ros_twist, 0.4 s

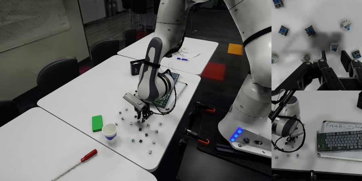R 441 33 23, 5 17 -98, 95 -32 0, 34. Camera 154 567 689, 41 -68 -60, -87 -50 -2

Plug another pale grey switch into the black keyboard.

twist: {linear: {x: 0.001, y: 0.002, z: -0.001}, angular: {x: 0.00, y: 0.00, z: 0.00}}
gripper: {position: 0.034}
